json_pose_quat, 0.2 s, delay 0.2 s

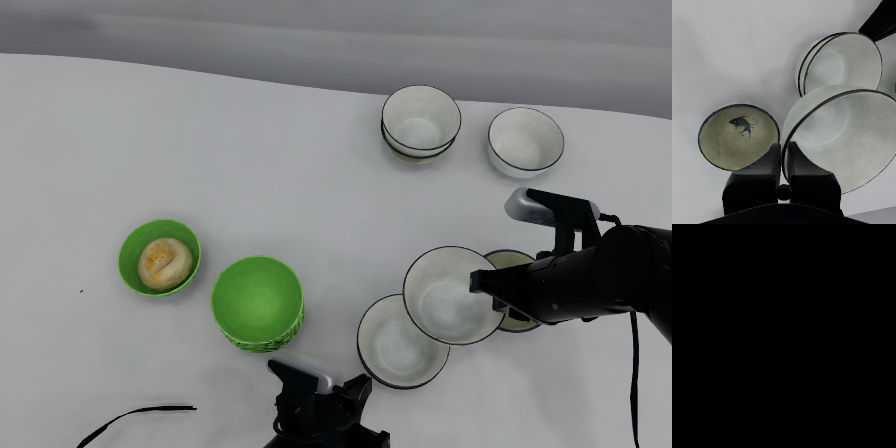R 351 -178 169, 13 22 -97, -1 98 22, 4. L 257 -33 53, 66 -49 -56, 27 86 -42, 0. Camera 163 -7 751, 40 4 -91, 11 -99 0
{"right": {"position": [0.351, -0.178, 0.169], "rotation": [0.067, 0.001, 0.992, 0.109], "gripper": 0.004}, "left": {"position": [0.257, -0.033, 0.053], "rotation": [0.389, 0.042, 0.883, -0.259], "gripper": 0.000}}

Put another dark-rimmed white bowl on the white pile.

{"right": {"position": [0.332, -0.148, 0.159], "rotation": [0.075, -0.023, 0.990, 0.115], "gripper": 0.000}, "left": {"position": [0.260, -0.036, 0.051], "rotation": [0.386, 0.046, 0.885, -0.257]}}
